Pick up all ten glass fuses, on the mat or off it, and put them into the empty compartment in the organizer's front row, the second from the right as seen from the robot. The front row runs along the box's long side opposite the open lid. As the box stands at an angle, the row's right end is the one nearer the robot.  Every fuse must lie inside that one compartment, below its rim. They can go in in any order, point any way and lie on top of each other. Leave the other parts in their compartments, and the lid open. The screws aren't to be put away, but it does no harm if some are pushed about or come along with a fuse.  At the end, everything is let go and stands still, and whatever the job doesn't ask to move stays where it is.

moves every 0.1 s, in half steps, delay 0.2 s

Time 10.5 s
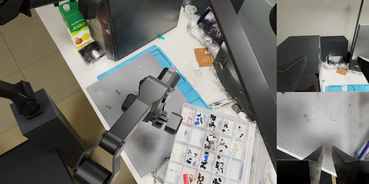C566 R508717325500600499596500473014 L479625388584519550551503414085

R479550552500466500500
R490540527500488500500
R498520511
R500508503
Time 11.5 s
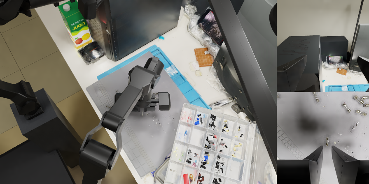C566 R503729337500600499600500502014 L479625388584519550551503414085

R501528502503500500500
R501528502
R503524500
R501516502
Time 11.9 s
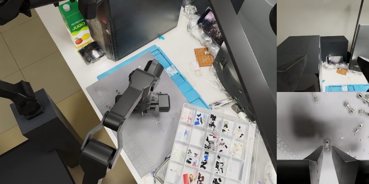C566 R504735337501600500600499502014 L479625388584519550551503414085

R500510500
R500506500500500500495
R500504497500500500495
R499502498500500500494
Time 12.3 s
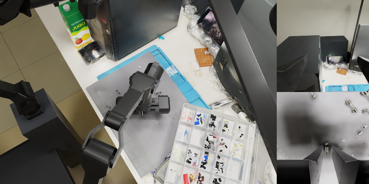C566 R504736337501600501600499502014 L479625388584519550551503414085

R499502498498500501495
R499502498498500501495
hold
R499484498
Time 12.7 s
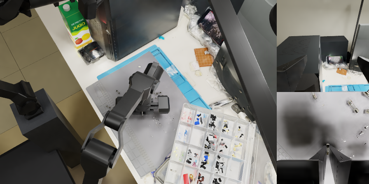C566 R503736337500600501600500502003 L479625388584519550551503414085

R500466497
R512440476502514499506
R518426453502528499500
R525430432501556502500
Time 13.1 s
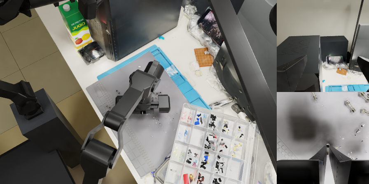C566 R504729334500600500600500497003 L479625388584519550551503414085

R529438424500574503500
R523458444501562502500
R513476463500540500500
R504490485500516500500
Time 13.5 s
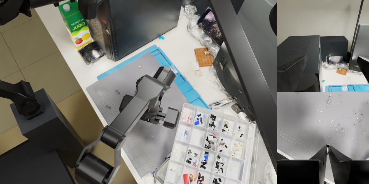C566 R510718321501600500590500457003 L479625388584519550551503414085

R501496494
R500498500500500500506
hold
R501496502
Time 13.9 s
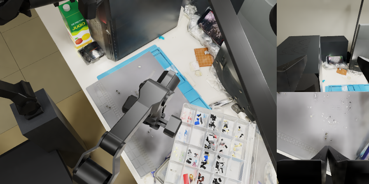C566 R510717320500600500588500452000 L479625388584519550551503414085

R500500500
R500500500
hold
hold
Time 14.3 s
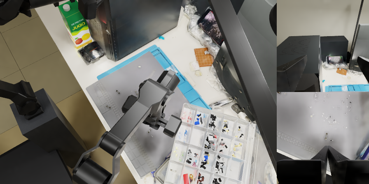C566 R510717320500600500588500452000 L479625388584519550551503414085

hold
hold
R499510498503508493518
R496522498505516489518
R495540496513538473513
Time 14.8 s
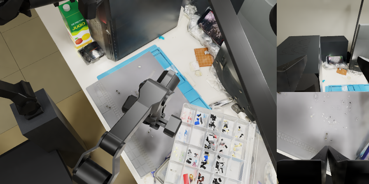C566 R510718320503600501587498450013 L479625388584519550551503414085

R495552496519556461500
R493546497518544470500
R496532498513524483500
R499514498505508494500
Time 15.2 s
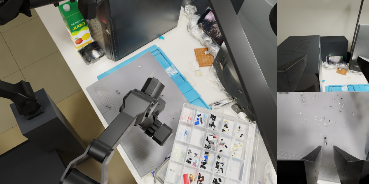C566 R509727319525597507567488427019 L479625388584519550551503414085

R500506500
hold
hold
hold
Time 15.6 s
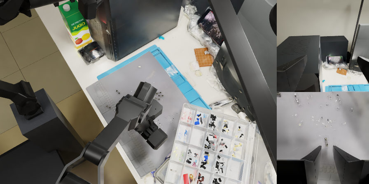C566 R508728319527596508565488425019 L479625388584519550551503414085

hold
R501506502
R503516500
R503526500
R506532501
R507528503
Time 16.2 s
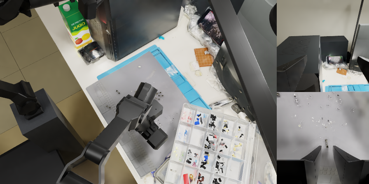C566 R509731320527596508565488425019 L479625388584519550551503414085

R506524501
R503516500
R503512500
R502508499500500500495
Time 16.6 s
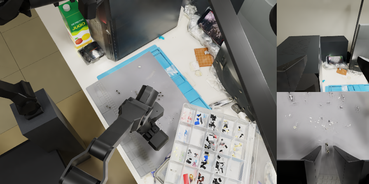C566 R510735320527596508565488425019 L479625388584519550551503414085

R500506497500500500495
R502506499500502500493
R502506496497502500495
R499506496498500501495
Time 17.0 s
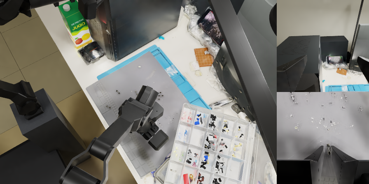C566 R510735321527596510566489425012 L479625388584519550551503414085

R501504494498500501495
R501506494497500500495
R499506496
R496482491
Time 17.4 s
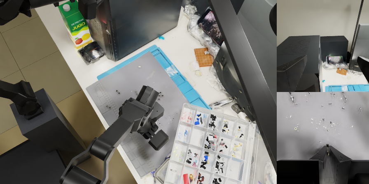C566 R510736321527596510565489425003 L479625388584519550551503414085

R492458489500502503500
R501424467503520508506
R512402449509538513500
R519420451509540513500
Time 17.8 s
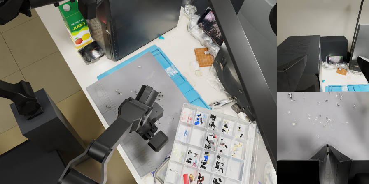C566 R510729317526596507562489423002 L479625388584519550551503414085

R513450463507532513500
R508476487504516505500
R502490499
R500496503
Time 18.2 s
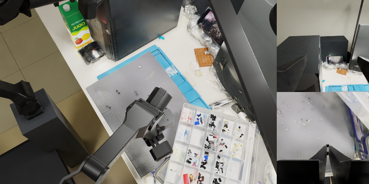C566 R513717309520598505543496410002 L479625388584519550551503414085

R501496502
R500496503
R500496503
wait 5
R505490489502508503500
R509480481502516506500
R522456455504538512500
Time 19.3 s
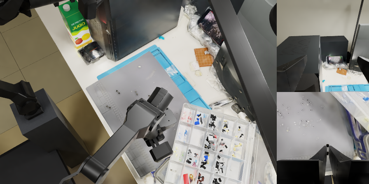C566 R513716308519598505541497409002 L479625388584519550551503414085

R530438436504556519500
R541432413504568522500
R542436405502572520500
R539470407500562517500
